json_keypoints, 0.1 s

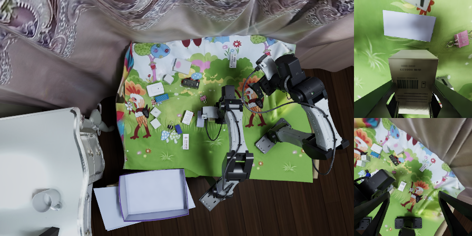R 276 -239 327, 50 -1 -86, -1 -100 0, 98. L 269 -62 63, 1 11 -99, 73 -68 -7, 43. Camera 335 159 1288, 6 -6 -100, -70 -71 0
{"right": {"points": [216.0, -237.6, 430.3, 277.2, -179.5, 326.5, 275.5, -297.7, 326.7]}, "left": {"points": [267.6, -75.7, 182.5, 291.7, -83.9, 61.0, 245.7, -40.8, 65.4]}}

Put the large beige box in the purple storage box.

{"left": {"points": [269.1, -75.8, 206.2, 295.7, -86.3, 86.2, 253.8, -47.6, 87.1]}}
